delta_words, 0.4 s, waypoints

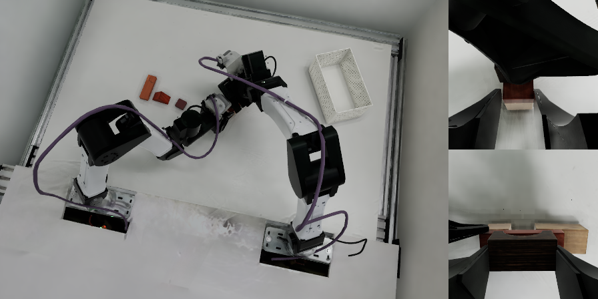R 48 928 427, -39 82 41, 73 1 68, 59. L 15 948 393, 71 23 66, 68 0 -73, 29. Camera 998, 0 96 27, 100 0 0

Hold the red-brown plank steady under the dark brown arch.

R down 1 near 2 tipaway 0 open 15 L up 1 away 1 tipaway 0 close 15
